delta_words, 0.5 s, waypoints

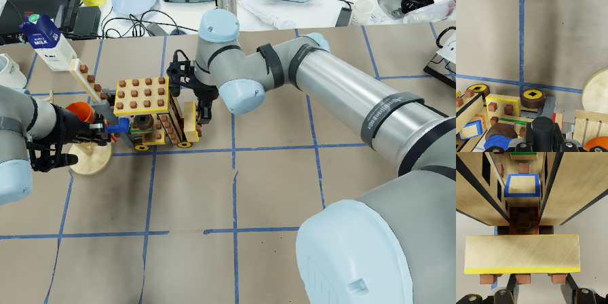R -112 699 440, -25 97 -2, -5 0 100, 46. L -341 623 331, 21 94 27, -97 23 -5, 21. Camera 802, -5 91 42, 100 5 0

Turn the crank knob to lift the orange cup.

R right 0 close 40 L right 13 down 33 away 2 tipaway 0 close 21
